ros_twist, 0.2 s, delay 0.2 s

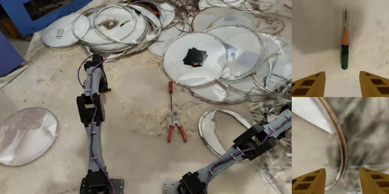R 261 -609 70, 0 1 -100, -25 -97 -1, 42. L 540 271 74, 21 6 -97, 93 30 22, 40. Camera -116 -5 945, 56 1 -83, 3 -100 1

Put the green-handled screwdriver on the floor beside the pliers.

right_twist: {linear: {x: 0.000, y: 0.000, z: 0.000}, angular: {x: 0.00, y: 0.00, z: 0.00}}
right_gripper: {position: 0.042}
left_twist: {linear: {x: 0.012, y: -0.004, z: -0.071}, angular: {x: 0.00, y: 0.02, z: 0.03}}
left_gripper: {position: 0.045}
